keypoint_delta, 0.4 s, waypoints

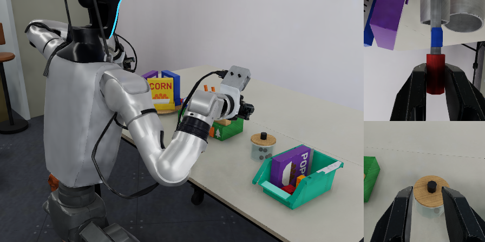R 160 359 904, 60 36 71, 76 4 -65, 24. L -188 370 1310, 25 65 71, -97 19 17, 13. Camera 526, 0 40 92, 100 0 0

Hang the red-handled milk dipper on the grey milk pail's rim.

R500500500503500497497500503 L488521541501445536475457539
